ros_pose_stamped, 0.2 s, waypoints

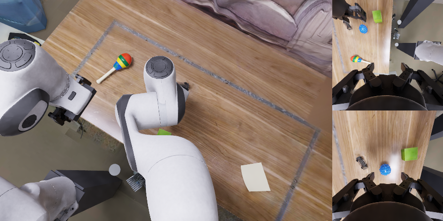R 501 76 129, 0 1 -100, -100 -3 0, 85. L 324 259 296, -1 1 -100, -100 -3 1, 85. Camera 294 -72 992, 22 13 -97, 51 -86 0
right_pose: {position: {x: 0.5007, y: 0.0756, z: 0.1293}, orientation: {x: -0.718, y: 0.696, z: 0.004, w: 0.006}}
right_gripper: {position: 0.0849}
left_pose: {position: {x: 0.3243, y: 0.2589, z: 0.2959}, orientation: {x: -0.717, y: 0.697, z: 0.009, w: 0.001}}
left_gripper: {position: 0.0850}

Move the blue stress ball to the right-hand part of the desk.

right_pose: {position: {x: 0.5153, y: 0.0907, z: 0.1023}, orientation: {x: -0.715, y: 0.699, z: -0.001, w: 0.004}}
